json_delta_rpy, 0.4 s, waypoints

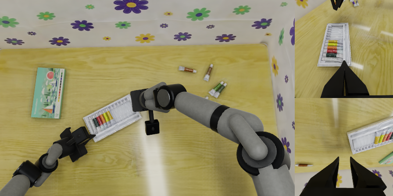R 456 92 66, 20 17 -96, -17 98 14, 30. L 337 268 25, 37 -68 -63, -88 -47 -1, 0. Camera 231 77 1081, 22 0 -97, -1 -100 0

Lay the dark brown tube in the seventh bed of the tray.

{"right": {"position": {"x": 72.0, "y": -148.1, "z": 2.9}, "rotation": {"roll": -4.2, "pitch": -4.9, "yaw": -19.7}, "grip": 0.36}, "left": {"position": {"x": -3.6, "y": 1.0, "z": -3.8}, "rotation": {"roll": 0.6, "pitch": 1.2, "yaw": -0.2}}}
